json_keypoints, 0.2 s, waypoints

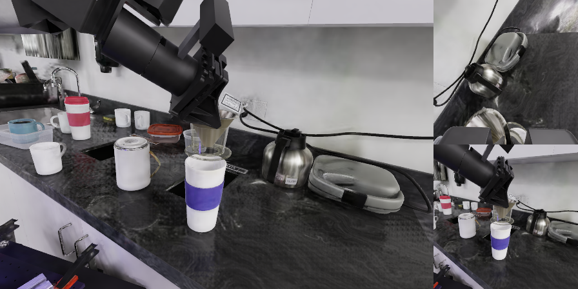R 338 -309 259, 74 -49 -46, -67 -49 -56, 7. Camera 20 -492 348, 83 45 -34, 50 -86 8
{"arm": {"points": [249.3, -250.6, 314.2, 347.2, -302.4, 266.1, 329.1, -315.6, 251.1]}}

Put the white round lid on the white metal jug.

{"arm": {"points": [247.3, -246.5, 305.5, 343.1, -299.7, 255.5, 329.7, -309.5, 244.3]}}
